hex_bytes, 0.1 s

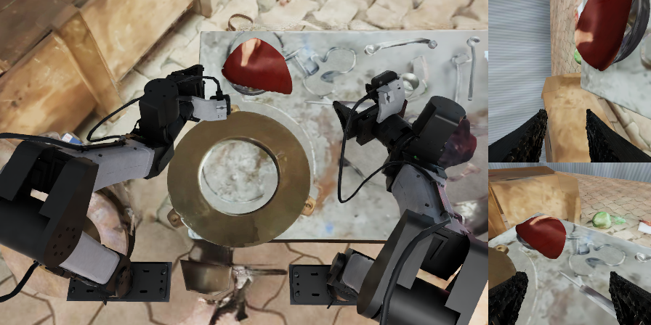R 215 652 384, -47 31 82, 87 1 49, 78. L -108 681 458, 30 32 90, -1 94 -33, 40. Camera 803, -1 94 35, 100 1 0

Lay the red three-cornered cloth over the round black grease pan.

done
